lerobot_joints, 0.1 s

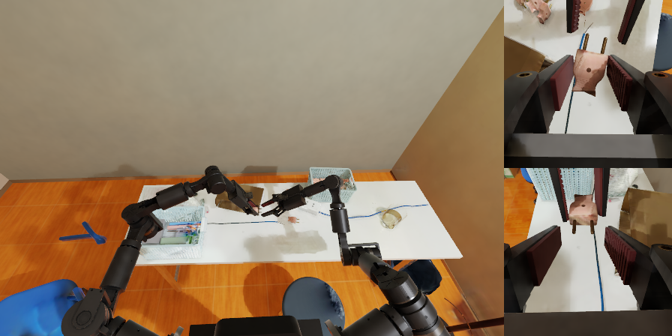R joints -58 80 115 -90 66 105 -59, 526 -74 206, 4 77 -63, 100 -5 -1, 48. L joints 2 72 -28 -66 -89 72 11, 528 -25 208, 6 -47 -88, -99 -16 2, 37. Camera -77 13 1198, 67 -3 -75, -4 -100 0
{"right_j1.pos": -58.4, "right_j2.pos": 80.2, "right_j3.pos": 115.2, "right_j4.pos": -90.1, "right_j5.pos": 66.4, "right_j6.pos": 105.1, "right_j7.pos": -59.0, "right_grip.pos": 56, "left_j1.pos": 1.6, "left_j2.pos": 71.6, "left_j3.pos": -28.5, "left_j4.pos": -66.4, "left_j5.pos": -89.0, "left_j6.pos": 72.0, "left_j7.pos": 11.1, "left_grip.pos": 43}

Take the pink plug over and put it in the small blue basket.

{"right_j1.pos": -58.7, "right_j2.pos": 80.4, "right_j3.pos": 115.3, "right_j4.pos": -90.8, "right_j5.pos": 66.3, "right_j6.pos": 105.0, "right_j7.pos": -58.6, "right_grip.pos": 52, "left_j1.pos": -0.3, "left_j2.pos": 73.0, "left_j3.pos": -27.8, "left_j4.pos": -64.3, "left_j5.pos": -89.4, "left_j6.pos": 73.6, "left_j7.pos": 10.2, "left_grip.pos": 38}
